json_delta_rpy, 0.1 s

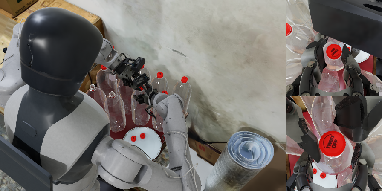R 417 -28 275, 27 81 -53, 95 -31 1, 76. L 416 -29 329, 10 -80 -59, -99 -12 0, 28. Camera -210 -459 1356, 47 31 -82, 55 -83 0

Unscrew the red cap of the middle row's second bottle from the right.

{"right": {"position": {"x": -0.8, "y": 0.8, "z": -0.9}, "rotation": {"roll": 0.0, "pitch": 0.1, "yaw": -0.8}, "grip": 0.50}, "left": {"position": {"x": -0.1, "y": 0.0, "z": 0.0}, "rotation": {"roll": 0.0, "pitch": 0.0, "yaw": 4.2}, "grip": 0.00}}
